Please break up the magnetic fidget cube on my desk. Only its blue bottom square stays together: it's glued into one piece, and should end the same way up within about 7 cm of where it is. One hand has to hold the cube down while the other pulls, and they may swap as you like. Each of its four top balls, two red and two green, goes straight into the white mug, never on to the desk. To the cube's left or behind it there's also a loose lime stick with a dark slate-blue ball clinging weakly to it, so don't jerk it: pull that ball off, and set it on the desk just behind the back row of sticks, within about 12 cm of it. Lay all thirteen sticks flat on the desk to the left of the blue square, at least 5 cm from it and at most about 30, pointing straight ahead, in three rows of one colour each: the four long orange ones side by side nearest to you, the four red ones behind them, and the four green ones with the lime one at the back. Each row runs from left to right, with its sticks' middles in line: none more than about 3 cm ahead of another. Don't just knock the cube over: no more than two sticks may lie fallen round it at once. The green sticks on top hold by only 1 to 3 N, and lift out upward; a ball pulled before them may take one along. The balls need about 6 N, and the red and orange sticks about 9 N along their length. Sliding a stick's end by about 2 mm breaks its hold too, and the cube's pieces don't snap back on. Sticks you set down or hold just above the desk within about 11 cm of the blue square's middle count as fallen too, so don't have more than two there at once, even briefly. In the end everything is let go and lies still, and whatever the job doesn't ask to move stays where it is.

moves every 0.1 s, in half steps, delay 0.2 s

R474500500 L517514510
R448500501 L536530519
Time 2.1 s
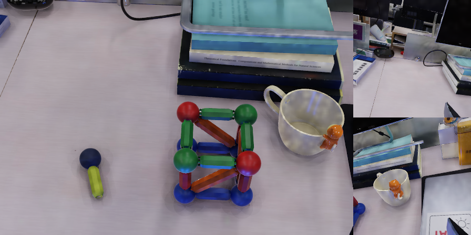C551 R569617315495516599597526501088 L430598326518501598597483483088

R438496506498502500500 L534530525486494499500
R441492511498504498500 L522518526474490500500
R439484516502500498500 L520512524468490499500
R435478518504500500500 L524516522464490497500
R433478516502498500500 L526524522460490498500
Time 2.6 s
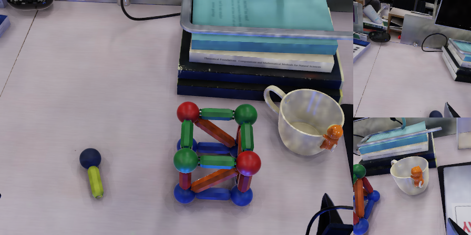C551 R553620316491522597598521504088 L438606331517518597597482487088

R431480514502498500500 L524528522460490498500
R431484514500498500500 L526528520460492498460
R431486514498496498500 L526528518458492500460
R431488514498496498460 L526528518458492500470
R429494515498496498460 L526530518458492500488
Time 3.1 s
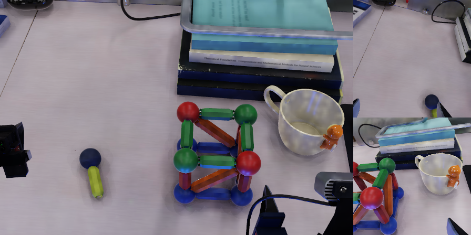C551 R536619320487527596598516509088 L445612336511550586598480499055

R429500515498496498463 L530528515458494498500
R429502513498496498482 L529528513458494498500
R431508512496496498493 L527530514456494500500
R433512512496496496500 L527530514456494500500
R435516512496494496500 L527530512456492500500
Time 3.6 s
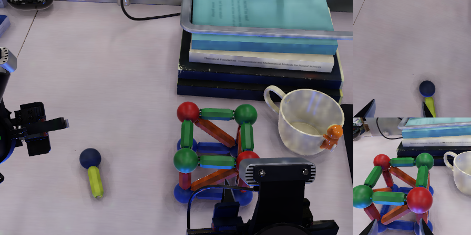C551 R520620322484531594598512513038 L452618341507574567598482509043

R433518512498494496500 L527530510456492500500
R433522512496494496500 L525530508454494500500
R431522510496494496500 L525528508454494500500
R433524510496494496500 L523528506454494500500
R432528508493492495500 L523528506454492500500
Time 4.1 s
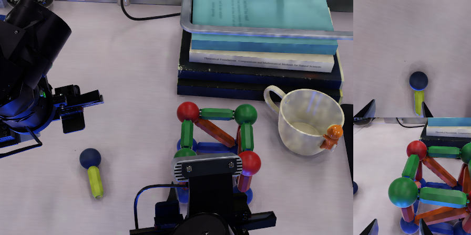C551 R502627326480537591598507519037 L460625346504594534597489520043

R433530510493492495500 L522528504454492500500
R432530508493492495500 L522528502454494502500
R432530508493492495500 L516528495460494502500
R438526508493494495500 L507526489468496501500
R460516504496496496500 L501516488480496502500
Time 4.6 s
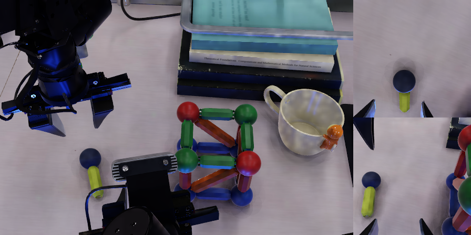C551 R485634328477542588597503524037 L467632350503600501596497528043

R468514503498496496500 L499504490490498501500
R468514505498496496500 L497498492
R468514505496496496500 L497496494
R474510504 L497498492
R480506502498496498500 L499498492
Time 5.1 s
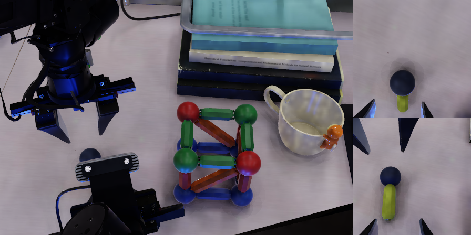C551 R476639330475546586596501527037 L467634350502600494596500529043

R484506503 L499498492
R486506505 L497498494
R489506509
R489504511500498498500
R489500511
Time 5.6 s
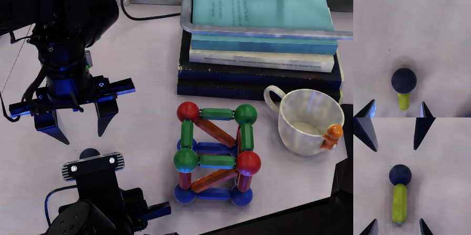C551 R473641331475547585596501528037 L467634349502600493596500529043

R492498505
hold
hold
hold
R497514508 L502522498
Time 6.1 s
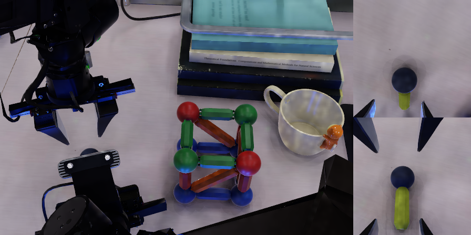C551 R472642332474547584596500529037 L467634349502600493596500529043

R494530517 L504544496
R492532525 L504554498
R491518529 L506556499
R488506525 L506544499
R490504519 L506534501
R493500509500498502463 L504518502500500500460
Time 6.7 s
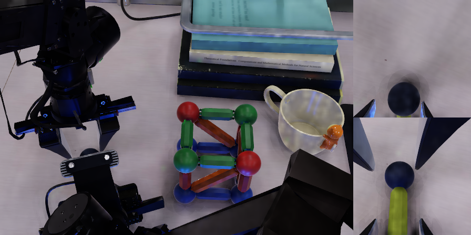C551 R471648337475548584596500529037 L467644348502600492595501530043

R496498504500498502463 L502510500500500500460
R498496502500498502478 L502506498500502500468
R498494502502500502485 L502506498500502500468
R498494502502500502485 L502506498500502500468
R498494502500500502485 L502506498
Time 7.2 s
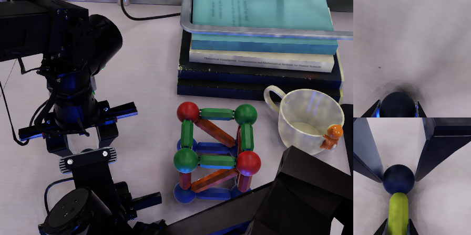C551 R470649338474548584595500530016 L467646348502600493595500530033

R498494502 L498498504
R498496502 L497490510
R498496500 L494478519
L492470523
R500480496 L486472541504500502490
R502456498498504498490 L477478554509500505490
R506448520494518501490 L472486563511502507490
R512456539490532499490 L472488569513502507490
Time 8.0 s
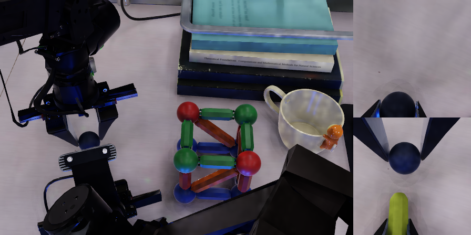C551 R470647339474548584595500530016 L467641355503600495595499530033

R525480552486540495490 L472492571515502507490
R532500559483540494490 L470490569515502507490
R534516561483538492490 L470492571515502507490
R532516559485538491490 L471492573515502509490
R528516560491526493490 L472504571515502509490
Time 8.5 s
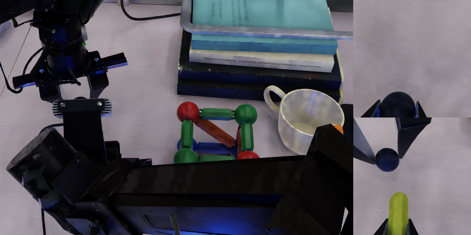C551 R470637350492555583600503508016 L462639371500600506595499530033

R528518560495512494490 L472512569515502507490
R523526558497504494490 L480528548511502505490
R515534555 L489538529506502503490
R507540531 L493532515
R499542510 L499524508
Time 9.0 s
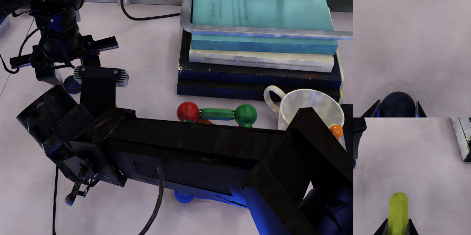C551 R475641365505559580600501493016 L456643385496599515596499530033

R496532500 L497512506
R500526498 L497510506
R502518498 L496510504502500502514
R502514500 L498510504502500502514
R502512500500500498514 L496510502500500502511
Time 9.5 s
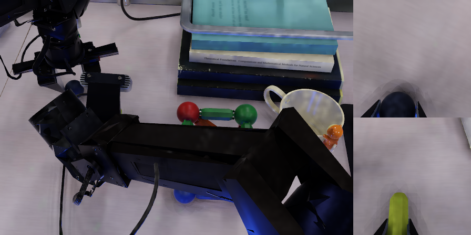C551 R475647368505559580600501493016 L456646386496599516596499529033

R502512498500500498514 L496500504
R504510498500500498511 L498498504
R504508498 L496498504
R502508498 L496498504
R502506500 L498498504
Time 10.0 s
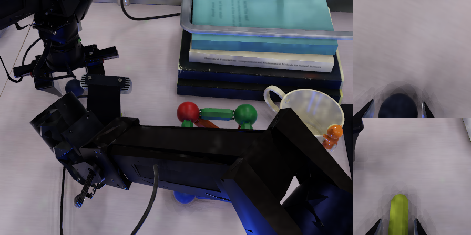C551 R475648368504559580600501494028 L456648386495599515596500529045

R502506500
R502464500 L502464498500498500500
R502424498 L505430493502496498500
R509404493 L519428484503486494500
R515402491504498502500 L528442477503480492500
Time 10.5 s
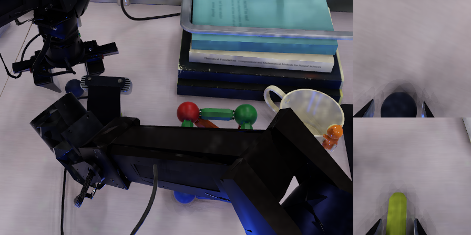C551 R475647367505560580600499494028 L456644387495599516596500529045

R521416486502496500500 L536454477503476490500
R515452489 L525470484501482494500
R524458482502492500500 L525472484503482492500
R538456472502486500500 L528470479503480492500
R542436472506484503500 L538464476505478489500
